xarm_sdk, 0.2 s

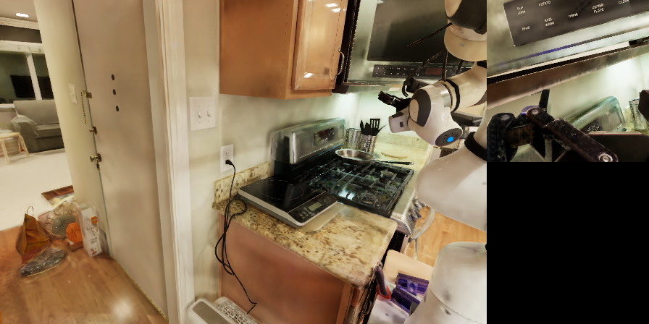R 261 -619 483, 59 -76 26, -72 -64 -26, 88. Camera 134 526 533, 56 -76 -33, -80 -60 3
arm.set_servo_cartesian([261.1, -619.1, 482.9, -45.0, -68.6, 174.8])
arm.set_gripper_position(846)

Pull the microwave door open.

arm.set_servo_cartesian([258.4, -615.7, 483.8, -46.1, -68.3, 175.9])
arm.set_gripper_position(850)
